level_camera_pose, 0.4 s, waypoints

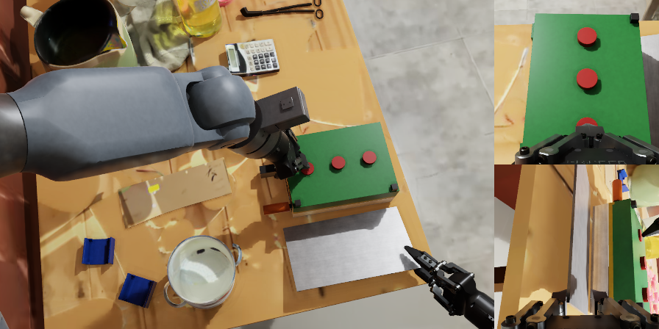R 224 835 139, -59 42 69, -13 -90 42, 23. L 50 785 289, 42 91 6, 16 -1 -99, 0. Camera 868, -7 93 35, 100 7 0
R556709285441542569487410542023 L513696322542591506516499401000

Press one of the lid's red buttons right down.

R558709282444552564480416551041 L513696322542591506515499401000
